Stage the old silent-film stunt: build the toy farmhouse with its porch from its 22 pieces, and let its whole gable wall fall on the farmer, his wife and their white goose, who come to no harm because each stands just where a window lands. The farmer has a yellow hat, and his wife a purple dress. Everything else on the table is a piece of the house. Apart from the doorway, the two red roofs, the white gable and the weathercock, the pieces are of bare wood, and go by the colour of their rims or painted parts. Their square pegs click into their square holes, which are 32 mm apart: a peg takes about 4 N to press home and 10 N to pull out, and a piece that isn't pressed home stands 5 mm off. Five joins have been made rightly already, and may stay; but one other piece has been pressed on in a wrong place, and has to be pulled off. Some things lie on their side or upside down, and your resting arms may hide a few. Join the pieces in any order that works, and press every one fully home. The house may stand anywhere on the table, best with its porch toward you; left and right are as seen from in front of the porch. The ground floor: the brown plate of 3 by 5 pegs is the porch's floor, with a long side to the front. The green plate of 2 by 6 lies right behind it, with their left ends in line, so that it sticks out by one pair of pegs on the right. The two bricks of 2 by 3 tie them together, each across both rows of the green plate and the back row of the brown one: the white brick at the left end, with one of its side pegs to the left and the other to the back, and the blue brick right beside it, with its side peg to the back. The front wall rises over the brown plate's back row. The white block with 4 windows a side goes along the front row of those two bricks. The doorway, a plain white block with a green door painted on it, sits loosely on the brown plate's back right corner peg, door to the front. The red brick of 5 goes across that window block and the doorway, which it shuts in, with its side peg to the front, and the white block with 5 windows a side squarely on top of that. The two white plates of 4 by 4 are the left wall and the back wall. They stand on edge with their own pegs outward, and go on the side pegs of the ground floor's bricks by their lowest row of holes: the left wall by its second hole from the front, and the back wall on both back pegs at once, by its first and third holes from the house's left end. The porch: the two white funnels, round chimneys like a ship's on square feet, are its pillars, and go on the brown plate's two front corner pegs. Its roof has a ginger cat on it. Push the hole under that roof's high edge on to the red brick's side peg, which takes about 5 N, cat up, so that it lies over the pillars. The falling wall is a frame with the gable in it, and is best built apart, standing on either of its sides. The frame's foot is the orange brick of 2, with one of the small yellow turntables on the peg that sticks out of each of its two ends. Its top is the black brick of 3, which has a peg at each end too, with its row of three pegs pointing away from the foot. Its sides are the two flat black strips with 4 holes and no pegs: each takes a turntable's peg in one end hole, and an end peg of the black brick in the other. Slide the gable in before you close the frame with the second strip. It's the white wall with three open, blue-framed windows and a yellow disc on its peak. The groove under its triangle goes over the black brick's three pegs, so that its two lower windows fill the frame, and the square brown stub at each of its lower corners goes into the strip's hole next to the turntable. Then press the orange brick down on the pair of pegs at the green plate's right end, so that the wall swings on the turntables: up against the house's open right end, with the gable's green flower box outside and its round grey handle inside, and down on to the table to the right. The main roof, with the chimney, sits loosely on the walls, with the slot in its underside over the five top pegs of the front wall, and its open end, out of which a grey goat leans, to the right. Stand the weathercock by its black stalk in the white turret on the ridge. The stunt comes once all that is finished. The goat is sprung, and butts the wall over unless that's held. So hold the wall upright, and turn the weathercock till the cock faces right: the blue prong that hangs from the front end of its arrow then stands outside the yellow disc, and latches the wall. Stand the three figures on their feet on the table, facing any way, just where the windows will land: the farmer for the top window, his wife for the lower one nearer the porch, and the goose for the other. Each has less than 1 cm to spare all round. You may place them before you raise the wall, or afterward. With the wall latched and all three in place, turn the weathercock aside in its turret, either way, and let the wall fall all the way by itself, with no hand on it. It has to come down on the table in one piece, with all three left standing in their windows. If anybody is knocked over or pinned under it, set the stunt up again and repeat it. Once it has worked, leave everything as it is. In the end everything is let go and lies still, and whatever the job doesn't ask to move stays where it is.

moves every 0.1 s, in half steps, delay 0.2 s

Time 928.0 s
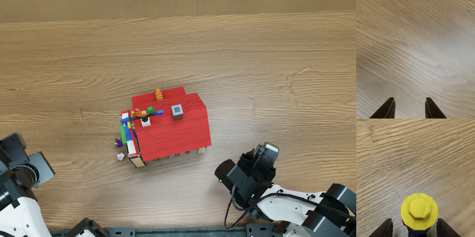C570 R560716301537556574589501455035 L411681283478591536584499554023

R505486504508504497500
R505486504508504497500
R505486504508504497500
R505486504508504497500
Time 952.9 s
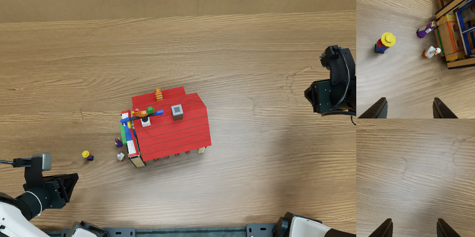C570 R575654324480587546596508526035 L431689279540571558588452498034

R366482524508428508500 L502498505505500493500
R365484513509428510496 L502498505505500493500
R363484506509428510500 L502498505503498493500
R363486495509430510500 L502498505503498493500
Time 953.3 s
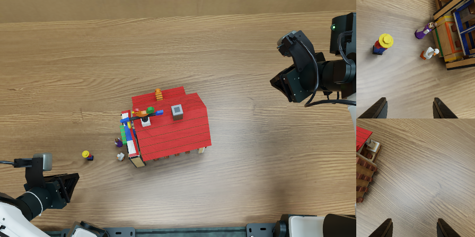C570 R553649329461584538578508562035 L432689279541570559588452496034

R364488489508430512500 L505498504503498493500
R366488479508432512500 L505496504503498493500
R366490472508432512500 L505496504503498493500
R369490460507432514500 L502496505503498493500
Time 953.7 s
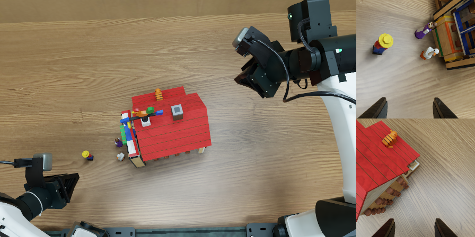C570 R531645328446580526550506587032 L432689279541570559588452496034

R371492455507434514500 L502496505505498493500
R375494448506436516500 L502496505505498493500
R378494440506436516500 L502498505504498495500
R386498441506442516500 L502498505502498494500
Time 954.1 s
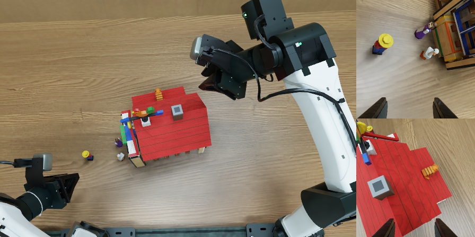C570 R509642322435575509516502599032 L432689279541570559588452496034

R393502449506448516500 L503498503503498493500
R415510460503460514500 L503496503503498493500
R433516470500470511500 L502496505502498494500
R458530480492484503500 L502496505504500495500
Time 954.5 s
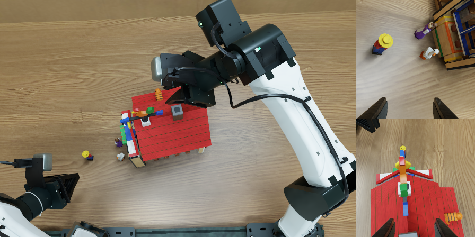C570 R491640312430571492485496599032 L432689279541570559588452496034

R475542487486494498500 L502496505502500494500
R489542500487500495500 L502496505502500494500
R497544503489502491500 L502496505502500494500
R497536503490502492500 L502496505502498494500
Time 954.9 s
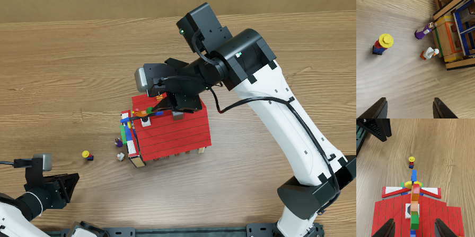C570 R485641309429569487477495597032 L432689279541570559588452496034

R497536503490502494500 L502496505502498494500
R497536503490502494500 L502496505504498495500
R497536503490502494500 L502496505502498494500
R497534503490502494500 L502498505502500494500
